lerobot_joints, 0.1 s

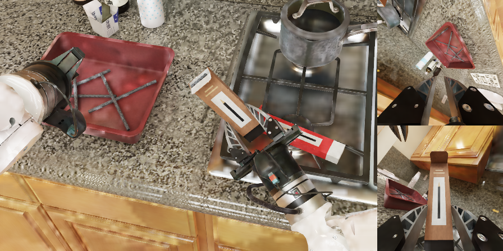R joints 9 -53 -58 -107 35 -33 -74, 534 -31 145, 78 56 26, 37 -76 53, 46. L joints -96 -60 85 -122 -20 5 -28, 503 259 292, 79 8 -61, -46 73 -50, 17. Camera -13 -19 839, 60 9 -79, 6 -100 -7
{"right_j1.pos": 8.6, "right_j2.pos": -53.4, "right_j3.pos": -58.4, "right_j4.pos": -107.3, "right_j5.pos": 34.8, "right_j6.pos": -33.1, "right_j7.pos": -73.5, "right_grip.pos": 53, "left_j1.pos": -96.3, "left_j2.pos": -60.4, "left_j3.pos": 84.7, "left_j4.pos": -122.5, "left_j5.pos": -20.0, "left_j6.pos": 4.6, "left_j7.pos": -28.4, "left_grip.pos": 19}

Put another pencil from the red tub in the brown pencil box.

{"right_j1.pos": 8.6, "right_j2.pos": -53.4, "right_j3.pos": -58.4, "right_j4.pos": -107.3, "right_j5.pos": 34.8, "right_j6.pos": -33.1, "right_j7.pos": -73.5, "right_grip.pos": 36, "left_j1.pos": -97.1, "left_j2.pos": -59.4, "left_j3.pos": 86.7, "left_j4.pos": -122.5, "left_j5.pos": -18.5, "left_j6.pos": 3.5, "left_j7.pos": -27.8, "left_grip.pos": 20}
